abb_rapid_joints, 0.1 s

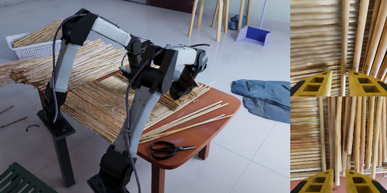R joints 19 135 117 -61 -23 -71, 453 -7 60, 4 43 -90, 100 2 5, 14. L joints -6 116 81 -46 -1 -99, 409 193 24, 16 0 -99, 98 7 16, 20. Camera -242 -688 671, 52 67 -53, 79 -61 0
T_ROB_R: MoveAbsJ [18.6,134.7,116.8,-61.2,-22.8,-70.9], vmax, fine, tool0;
T_ROB_R: g_MoveTo 13.7;
T_ROB_L: MoveAbsJ [-5.8,115.9,81.3,-46.4,-0.7,-99.3], vmax, fine, tool0;
T_ROB_L: g_MoveTo 20.3;

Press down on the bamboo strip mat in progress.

T_ROB_R: MoveAbsJ [17.7,134.3,113.3,-58.9,-22.9,-71.1], vmax, fine, tool0;
T_ROB_R: g_MoveTo 13.1;
T_ROB_L: MoveAbsJ [-5.8,115.7,79.5,-44.3,-0.8,-99.3], vmax, fine, tool0;
T_ROB_L: g_MoveTo 19.9;
